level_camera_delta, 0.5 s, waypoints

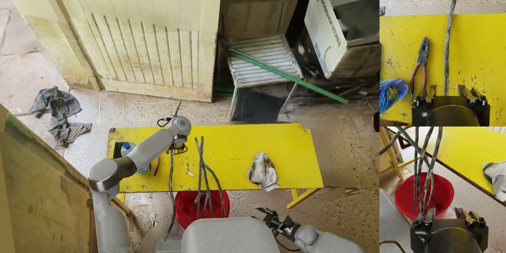R 286 1381 255, -53 71 47, 65 -1 76, 43. L -109 1281 525, -16 99 3, 98 16 7, 44. Camera 1912, -2 88 47, 100 2 0

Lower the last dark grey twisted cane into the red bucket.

R498500500500499500501 L489566498501499499501
